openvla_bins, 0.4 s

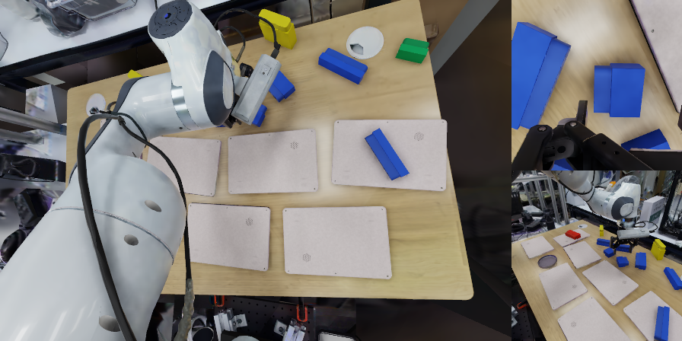R -26 -169 671, 27 12 95, -47 88 2, 85. Camera 700, -28 -10 -95

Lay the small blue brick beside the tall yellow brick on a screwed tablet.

129 128 132 128 128 127 247
